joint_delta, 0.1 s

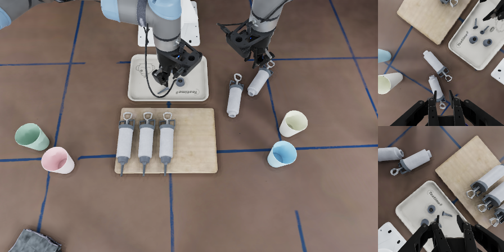R joints 23 -42 92 -98 105 26, 364 4 107, 1 0 -100, 74 -67 0, 52. L joints -32 -107 -122 -76 -111 -8, 337 281 155, -5 11 -99, -84 -55 -2, 36. Camera 861 11 809, -41 6 -91, 6 100 4

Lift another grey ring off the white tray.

R445517482512463428499 L500500500500500500499
